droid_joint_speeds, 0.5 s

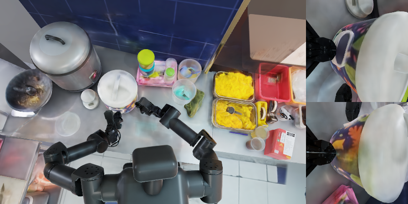R joints -32 -15 55 -79 -21 33 10, 505 90 87, 46 60 -66, 82 -57 5, 0. L joints -37 60 -88 -107 84 -14 44, 441 223 85, 72 -6 -69, 5 -99 14, 0. Camera 67 3 1452, 31 -2 -95, -3 -100 1

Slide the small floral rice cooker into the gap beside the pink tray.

[-0.04, 0.01, 0.04, 0.02, 0.06, -0.11, -0.04, 1.00, -0.07, 0.05, 0.04, -0.03, 0.06, 0.07, -0.02, 1.00]
